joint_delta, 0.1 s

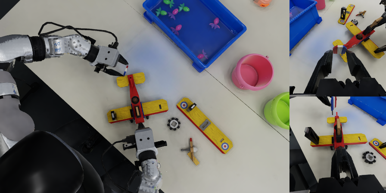R joints 5 -36 17 -45 14 46 23, 197 -53 78, 48 66 -58, 80 -60 -2, 0. L joints -60 73 -79 2 -57 -4 -30, 293 106 93, 29 -74 -60, -94 -35 -2, 32. Camera 192 -68 905, 10 8 -99, 65 -76 0

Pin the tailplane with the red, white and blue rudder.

L511487511512479473507468
